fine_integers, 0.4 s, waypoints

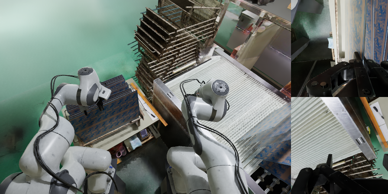R 342 -332 566, 45 0 -90, 1 100 1, 88. L 316 249 501, 1 2 -100, 89 45 2, 3. Camera -195 -34 1362, 57 0 -82, 0 -100 0
34245,-33193,56602,146,26794,64,8751,31585,24897,50082,16481,26742,397,340

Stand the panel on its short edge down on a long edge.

34246,-33197,56605,146,26793,63,8756,31831,23769,41366,16350,27053,449,0
